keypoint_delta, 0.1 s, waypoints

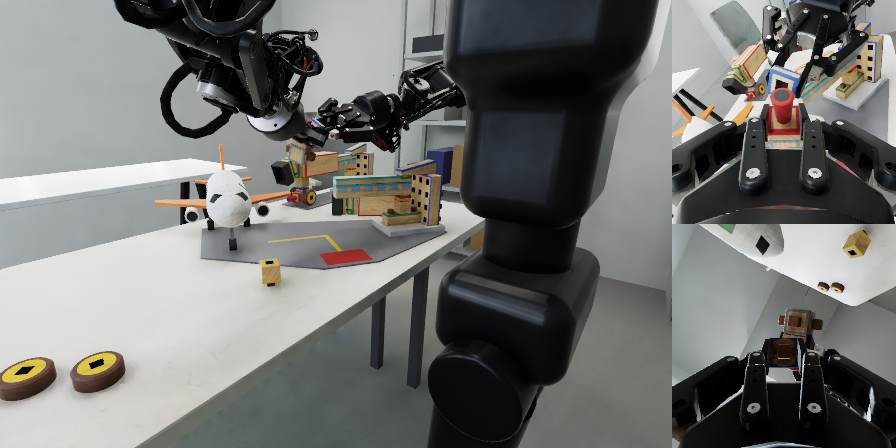R -35 40 733, -78 25 -58, 62 45 -64, 31. L -58 51 693, 21 33 92, 88 35 -33, 32. Camera 296, 0 29 96, 100 0 0

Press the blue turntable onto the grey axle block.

R500500499519513481481486520 L490466492487491505545509487
